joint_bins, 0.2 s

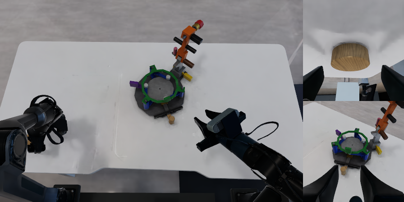R joints 43 50 -31 -21 19 23, 223 -132 229, 68 50 -53, 60 -80 0, 31. L joints 3 100 -37 47 53 41, 201 444 40, -18 58 -79, -96 -28 2, 85. Camera 2 1 852, 40 2 -92, 2 -100 -1

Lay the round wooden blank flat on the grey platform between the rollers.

128 128 128 128 128 128 78 133 133 131 136 121 123 219
